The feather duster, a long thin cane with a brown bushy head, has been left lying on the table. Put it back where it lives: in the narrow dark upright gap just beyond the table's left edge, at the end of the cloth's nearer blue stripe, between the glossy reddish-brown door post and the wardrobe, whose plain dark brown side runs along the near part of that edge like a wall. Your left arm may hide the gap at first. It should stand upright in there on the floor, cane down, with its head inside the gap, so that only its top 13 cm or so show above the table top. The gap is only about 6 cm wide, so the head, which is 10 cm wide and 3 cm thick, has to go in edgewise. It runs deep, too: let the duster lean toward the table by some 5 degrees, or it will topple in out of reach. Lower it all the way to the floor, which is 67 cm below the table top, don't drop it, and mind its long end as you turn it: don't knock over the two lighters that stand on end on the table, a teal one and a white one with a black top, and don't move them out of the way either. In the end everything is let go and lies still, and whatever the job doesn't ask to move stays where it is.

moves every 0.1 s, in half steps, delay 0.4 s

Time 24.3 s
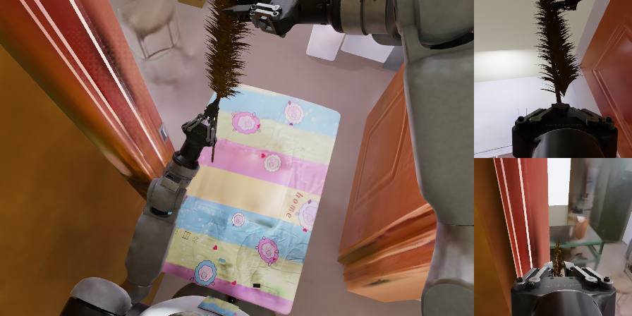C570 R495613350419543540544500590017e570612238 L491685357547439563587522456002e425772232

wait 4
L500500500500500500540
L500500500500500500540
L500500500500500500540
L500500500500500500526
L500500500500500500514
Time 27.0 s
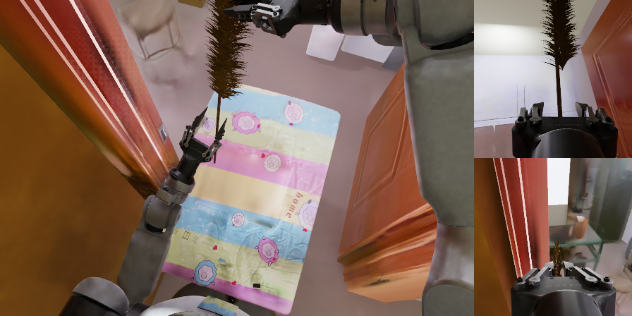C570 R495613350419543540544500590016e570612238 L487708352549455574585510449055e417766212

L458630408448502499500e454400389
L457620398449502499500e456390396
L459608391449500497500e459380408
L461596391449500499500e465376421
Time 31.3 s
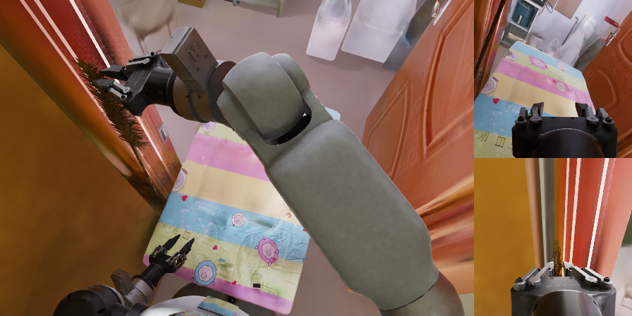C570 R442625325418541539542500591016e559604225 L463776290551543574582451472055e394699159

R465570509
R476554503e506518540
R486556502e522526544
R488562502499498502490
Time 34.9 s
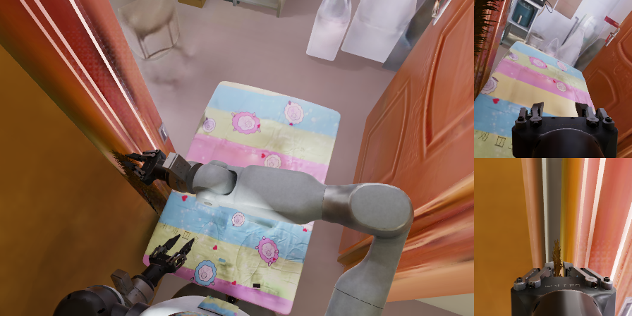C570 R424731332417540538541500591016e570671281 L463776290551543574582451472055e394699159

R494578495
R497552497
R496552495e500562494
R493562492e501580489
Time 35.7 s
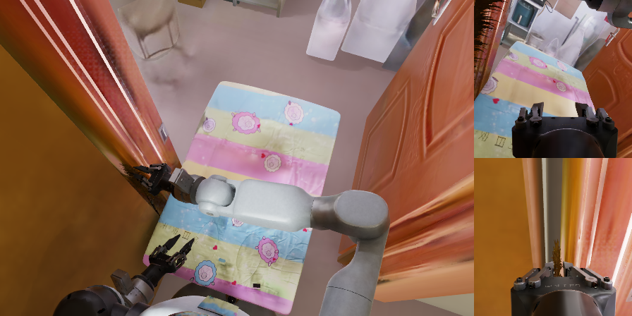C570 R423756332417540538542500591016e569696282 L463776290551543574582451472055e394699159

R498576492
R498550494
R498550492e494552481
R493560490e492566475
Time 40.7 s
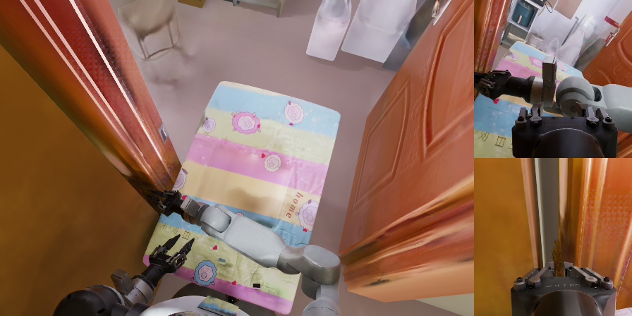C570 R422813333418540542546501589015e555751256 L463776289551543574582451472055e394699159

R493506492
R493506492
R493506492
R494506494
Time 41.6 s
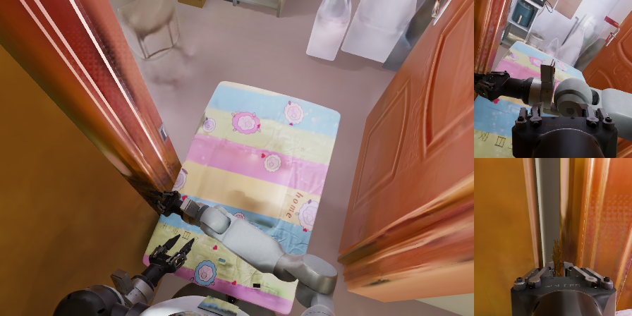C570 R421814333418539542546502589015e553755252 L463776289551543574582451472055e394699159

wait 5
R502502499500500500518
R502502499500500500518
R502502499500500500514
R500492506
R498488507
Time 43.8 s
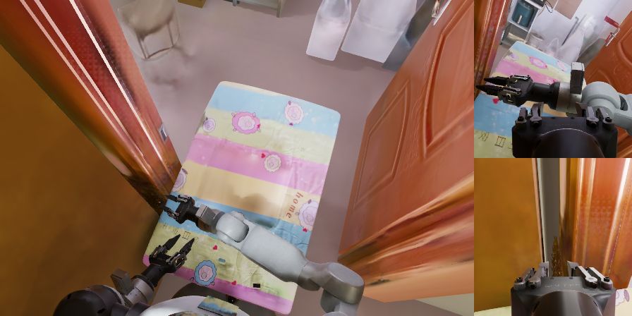C570 R437805324418540542546502589031e572752245 L463776289551543574582451472055e394699159

R503478495
R500502494
R501502496
hold
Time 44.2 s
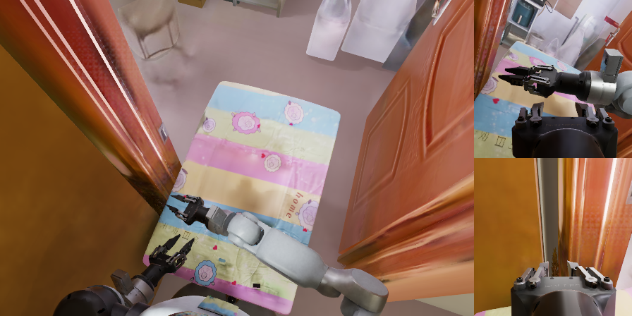C570 R443791321418539542546502589031e581749242 L463776289551543574582451472055e394699159

R499504498
hold
hold
hold
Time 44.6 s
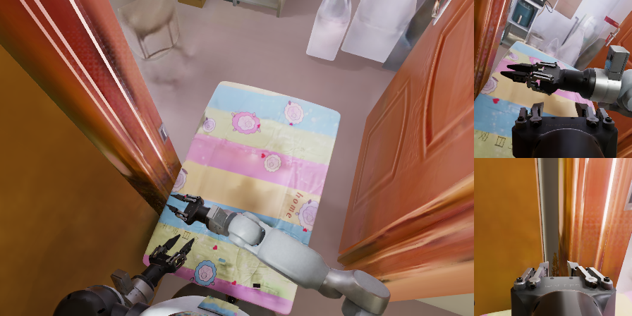C570 R443790321418539542546502589031e581749241 L463776289551543574582451472055e394699159

hold
hold
hold
hold
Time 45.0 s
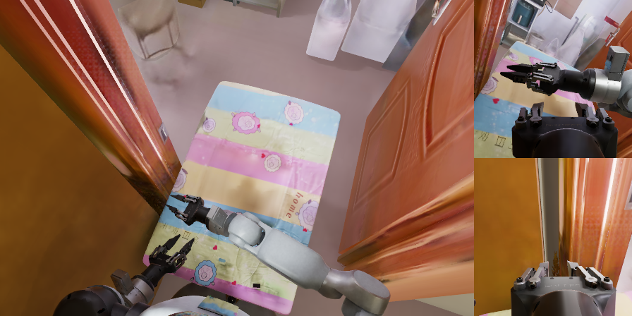C570 R443790321418539542546502589031e581749241 L463776289551543574582451472055e394699159

hold
hold
hold
hold
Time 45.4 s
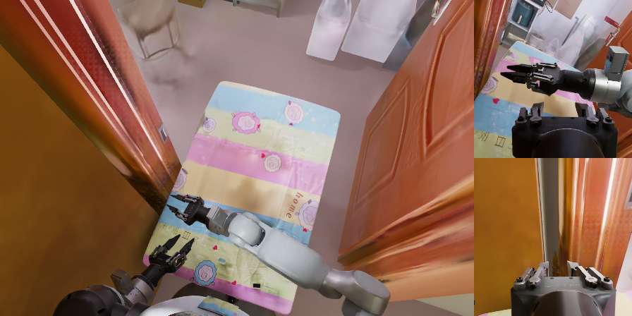C570 R443790321418539542546502589031e581749241 L463776289551543574582451472055e394699159

hold
hold
hold
hold
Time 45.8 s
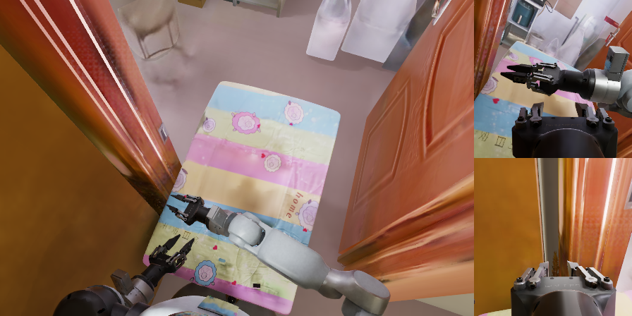C570 R444790321418539542546502589031e581749241 L463776289551543574582451472055e394699159

done
